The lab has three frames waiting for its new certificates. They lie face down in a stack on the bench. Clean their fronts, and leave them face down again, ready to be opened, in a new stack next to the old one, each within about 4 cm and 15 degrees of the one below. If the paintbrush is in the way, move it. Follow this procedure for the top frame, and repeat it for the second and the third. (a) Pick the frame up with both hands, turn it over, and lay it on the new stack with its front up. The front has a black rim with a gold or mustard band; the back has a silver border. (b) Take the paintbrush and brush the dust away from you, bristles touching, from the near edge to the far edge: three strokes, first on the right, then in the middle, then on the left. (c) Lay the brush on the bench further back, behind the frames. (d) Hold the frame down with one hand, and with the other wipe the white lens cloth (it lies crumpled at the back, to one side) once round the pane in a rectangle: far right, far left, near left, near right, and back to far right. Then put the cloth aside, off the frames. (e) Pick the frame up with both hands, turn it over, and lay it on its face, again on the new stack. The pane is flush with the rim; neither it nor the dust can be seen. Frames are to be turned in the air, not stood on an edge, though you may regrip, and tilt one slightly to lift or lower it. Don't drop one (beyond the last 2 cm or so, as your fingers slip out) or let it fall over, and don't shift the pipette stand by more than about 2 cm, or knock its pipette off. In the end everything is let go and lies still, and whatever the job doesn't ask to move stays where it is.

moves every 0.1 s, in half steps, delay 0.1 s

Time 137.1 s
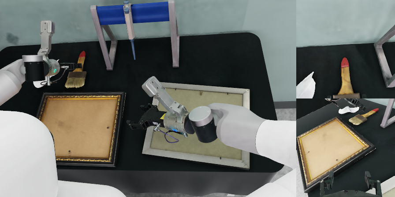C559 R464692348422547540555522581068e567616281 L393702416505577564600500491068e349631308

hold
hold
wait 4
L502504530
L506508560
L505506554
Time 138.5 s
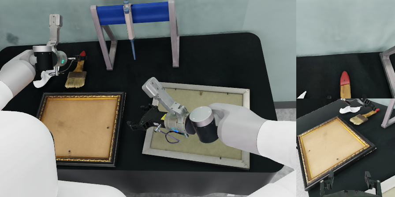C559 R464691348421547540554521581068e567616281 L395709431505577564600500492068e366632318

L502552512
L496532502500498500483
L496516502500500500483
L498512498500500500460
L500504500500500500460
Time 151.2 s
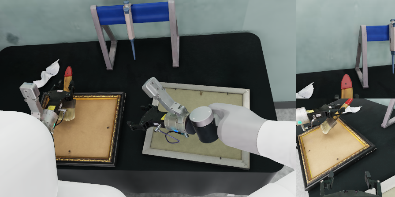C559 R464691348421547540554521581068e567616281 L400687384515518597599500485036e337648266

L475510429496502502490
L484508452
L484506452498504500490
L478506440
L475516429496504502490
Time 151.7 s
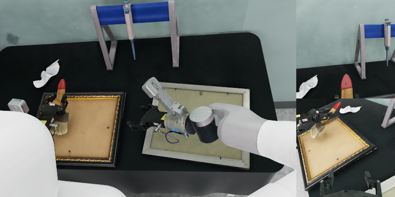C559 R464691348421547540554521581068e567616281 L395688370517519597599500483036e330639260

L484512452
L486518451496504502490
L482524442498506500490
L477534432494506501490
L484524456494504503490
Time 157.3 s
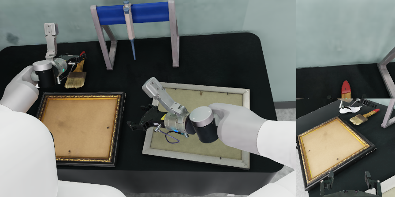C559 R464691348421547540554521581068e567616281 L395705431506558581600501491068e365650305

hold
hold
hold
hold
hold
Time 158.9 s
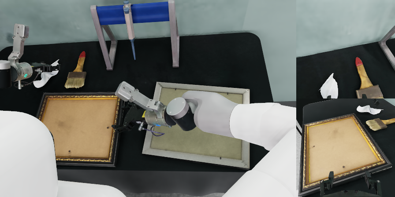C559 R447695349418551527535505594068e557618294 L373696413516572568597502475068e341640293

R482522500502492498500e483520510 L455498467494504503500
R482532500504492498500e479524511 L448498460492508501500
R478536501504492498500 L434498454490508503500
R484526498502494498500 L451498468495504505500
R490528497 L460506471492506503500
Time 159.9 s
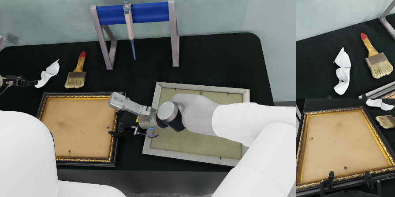C559 R441707350418553523527500596068e549625300 L354697397522581555593500462068e330628284

R498516498 L487502494
R500518498 L494500499
R500514498 L496502499
R498514498 L496502499
R498514498 L496502499
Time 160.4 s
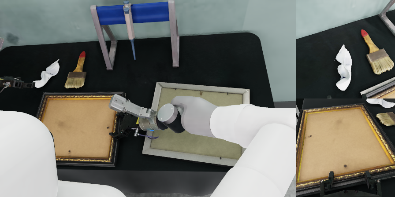C559 R441710350418553523527500596068e548627300 L352697396522582553592500461068e329627284

R499516496
R499514496
R501514494
R503514494
R503514494
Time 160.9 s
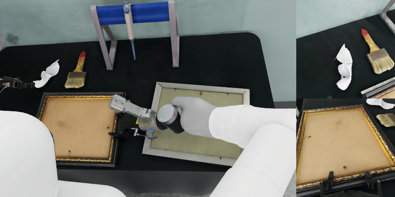C559 R440711350418552523527499596069e547627300 L352698396522582553592500461068e330627285

R503514494
R503514494
R503512494
R503512494
R503514494 L512504529
R503514494 L521508556
R503514494 L532506560
R503512494 L528518557
R503514494 L526534557
R503514494 L527536549
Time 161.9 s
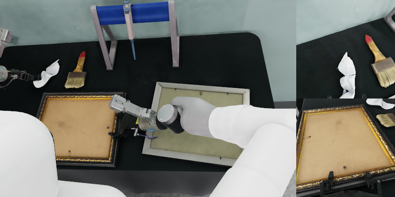C559 R440711350418552523527499596069e547627300 L355701408521582553592501461068e338631295

R503514494 L521546534
R503514494 L511562523
R505512493 L510564513
R505514493 L509542507
R503514494 L506524503
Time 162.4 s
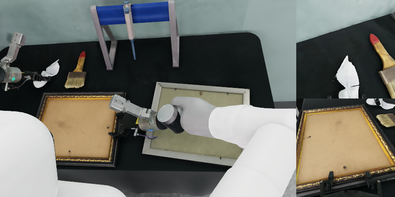C559 R440711350418552523527499596069e547627300 L358714414522582553592500461068e348636304

R503512494 L504510501502500498494
R505514493 L504504501500500498494
R505514493 L504502499500500500488
R503512494 L504500501500500500488
R503512494 L506500501500500500488
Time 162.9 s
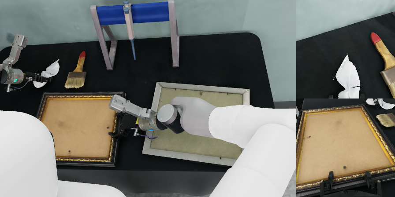C559 R440711350418552523527499596069e547627300 L358716415522582553592500462058e350637305

R505514493 L502500500500500500488
R505514493 L504500501502500500488
R503514494 L504500501502500500488
R503512494 L502500500500500498488
R505512493 L500498500500500500488
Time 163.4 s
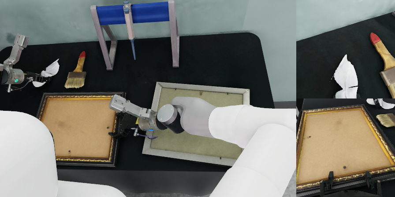C559 R440711350418552523527499596069e547627300 L359716415522582553592500461041e350637305

R505514493 L498500500500500500488
R503514494 L500500500500500500494
R503512494 L498500500500500500494
R505514493 L503456496509496505494
R505514493 L509410491518490512504
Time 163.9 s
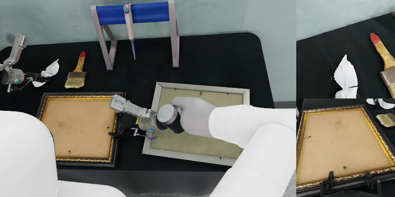C559 R440711350418552523527499596069e547627300 L359715415521581554593501463040e348637303

R503514494 L529396472520492514500
R503512494 L549408455520494512500
R505514493 L536450467511500507500
R505514493 L514486486
R505514493
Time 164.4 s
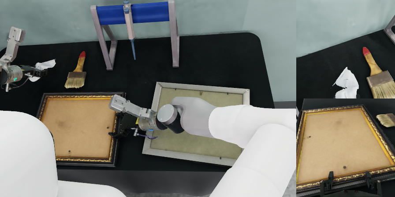C559 R440711350418552523527499596069e547627300 L365696409510574566594514469040e337636290

R503512494
R503512494
R505514493
R505514493
R503514494
R503514494 L520488483504498501500
R505514493 L540474465507498505500
R505512493 L559470454507500505500
R503512494 L537482471
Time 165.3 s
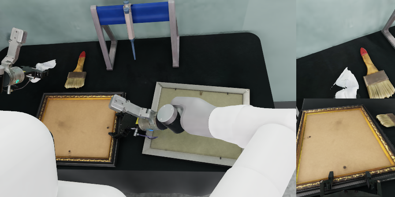C559 R440711350418552523527499596069e547627300 L369692405507573568594518471040e336637287

R503514494 L539492471502504502500
R503514494 L545490462
R505514493 L565488453502504502500
R505512493 L543494472
R505512493 L546500470500504500500
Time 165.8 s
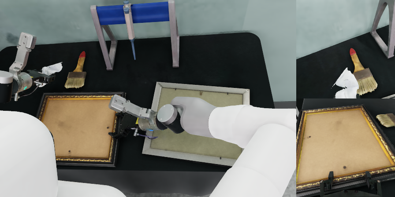C559 R440711350418552523527499596069e547627300 L380689397506571570593521471040e335639283

R503514494 L552500463500502502500
R503514494 L571500454500506500500
R505512493 L547502472
R505514493 L545504474500506498500
R503514494 L554506467498506500500e504506503
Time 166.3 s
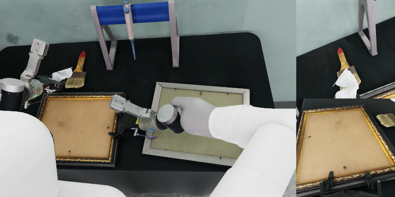C559 R440711350418552523527499596069e547627300 L391688389507571571592523468040e337643281

R503512494 L571510456496508499500e509508505
R505512493 L547504474498506498500
R505514493 L547506474498508498500
R503514494 L556512466496510499500
R503512494 L571516458494512497500
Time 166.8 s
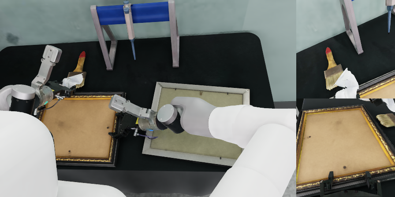C559 R440711350418552523527499596069e547627300 L402690382511572569590522463040e338645282

R505514493 L545510474496506499500
R505514493 L545514476494510497500e502494514
R503514494 L557522470491514495500e503492520
R503512494 L562524468491516495500
R505512493 L540514479494510497500
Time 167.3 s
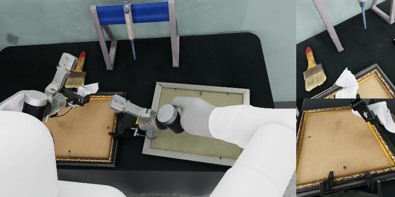C559 R440711350418552523527499596069e547627300 L416694374519576563587517453040e341646284

R505514493 L538524481491514495500
R503514494 L549536477485520492500
R503512494 L542534478487518494500e501486524
R505514493 L527536488487520494500e493474527
R505514493 L517548492483526490500
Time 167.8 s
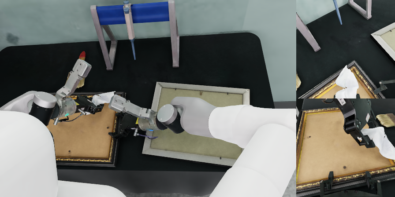C559 R440711350418552523527499596069e547627300 L427702368533580550579506439040e342645288

R503514494 L502546502489514495500
R503512494 L495536505
R505512493 L472520502
R505514493 L444508501
R503514494 L432504507
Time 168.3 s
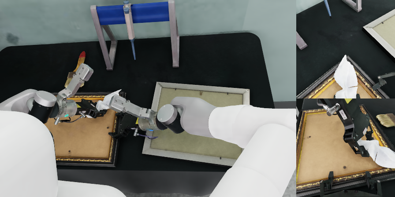C559 R440711350418552523527499596069e547627300 L425709368540581542573500432040e340641290

R503512494 L434504505
R505514493 L428504505
R505514493 L432504507
R503512494 L432504505
R503512494 L428504505
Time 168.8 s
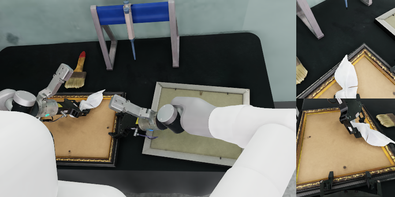C559 R440711350418552523527499596069e547627300 L409709370540581542573500432040e333633285

R505514493 L432504505
R505514493 L432504505
R503512494 L430506503
R503512494 L434506505
R505514493 L434506505
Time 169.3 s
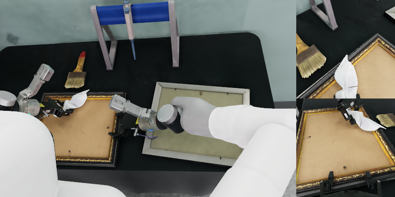C559 R440711350418552523527499596069e547627300 L393709371540581543573500432040e328626281

R505514493 L428506503
R505514493 L430506503
R503512494 L460506469
R503512494 L482506438
R505514493 L495506432
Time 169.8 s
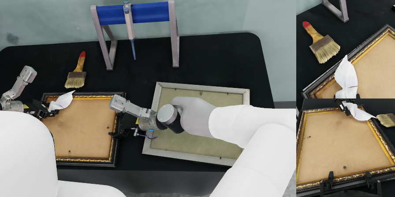C559 R440711350418552523527499596069e547627300 L380709369539581543574501432040e325619277

R505514493 L495506432
R503514494 L496506426
R503512494 L495506432
R505514493 L495508430
R505514493 L494506424
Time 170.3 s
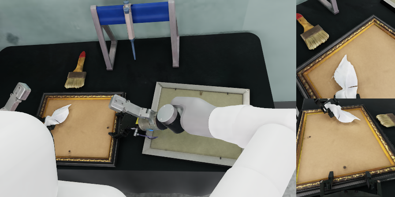C559 R440711350418552523527499596069e547627300 L379709354539581544573501432040e321608270

R505514493 L495508430
R503514494 L495508430
R503512494 L494508422
R505512493 L495508428
R505514493 L526508454
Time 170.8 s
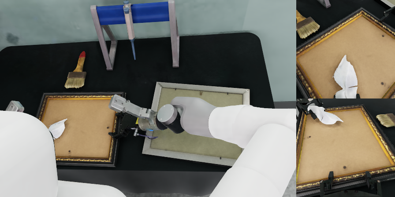C559 R440711350418552523527499596069e547627300 L378709338539581544573501432040e320598266

R503514494 L559508474
R503512494 L570504483
R505512493 L573500488
R505514493 L576500492
R503514494 L573498490
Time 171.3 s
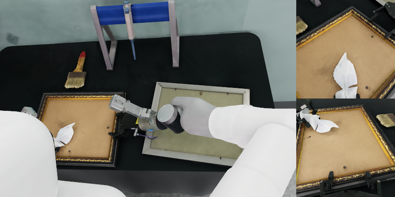C559 R440711350418552523527499596069e547627300 L389710334537582543574502433040e320602267

R503512494 L573498490
R505514493 L576498492
R505514493 L573498490
R505512493 L573498490
R503512494 L576498492
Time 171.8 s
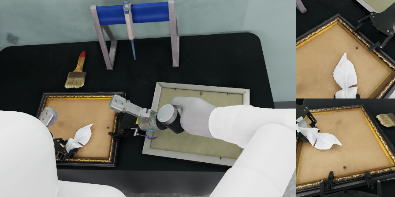C559 R440711350418552523527499596069e547627300 L405710332538582543574501432040e322614271

R503514494 L573496488
R503514494 L571492491
R505514493 L576488492
R505514493 L570486493e527564509
R505512493 L542488525e523546509
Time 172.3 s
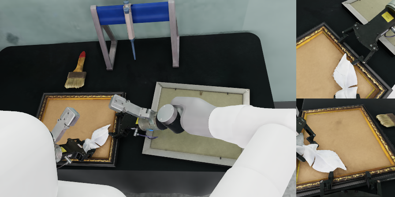C559 R440711350418552523527499596069e547627300 L422709330538582543574501432040e327628275

R505512493 L517492556
R503514494 L508494563
R503514494 L509494567
R505512493 L509498569
R505514493 L507496568
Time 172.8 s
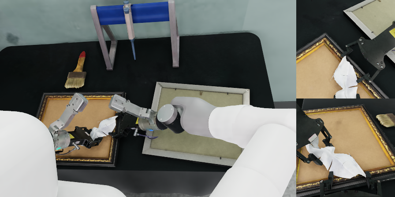C559 R440711351418552523527499596070e547627300 L426709342539583541573500432040e332636279

R503514490 L509494571
R503514490 L509500571
R503514490 L509498565
R503514490 L509500565
R503514490 L508502574
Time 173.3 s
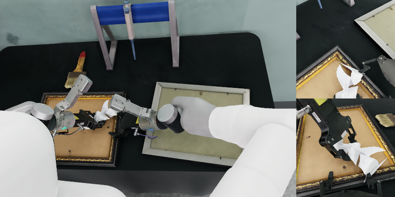C559 R441711351418552524527499596070e547627300 L427709358539582541573499432041e337639286

R503514490 L505502568
R503514490 L497474537502496498500
R503514490 L490444515501494496500
R503514490 L485426512503494494500
R503514490 L489446511503496496500
